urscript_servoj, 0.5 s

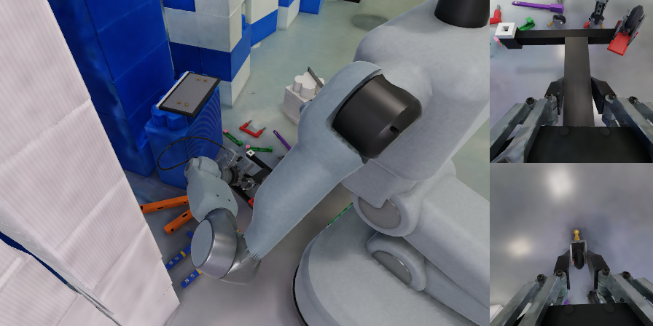R joints -42 56 -35 90 -62 15 -69, 301 -143 35, 1 0 -100, 37 93 0, 22. L joints 49 -53 11 -76 1 0 57, 365 67 104, 0 -71 -71, -100 0 0, 34. Camera -143 566 1000, 50 -44 -75, -66 -75 0
servoj([-0.7349, 0.9717, -0.6161, 1.5665, -1.0825, 0.2565, -1.2087]) # right
rq_move(199) # right
servoj([0.8607, -0.9334, 0.1861, -1.3338, 0.0193, -0.0055, 0.9970]) # left
rq_move(170) # left

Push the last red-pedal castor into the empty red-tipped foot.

servoj([-0.7314, 0.9637, -0.6158, 1.5718, -1.0749, 0.2590, -1.2072]) # right
rq_move(255) # right
rq_move(255) # left
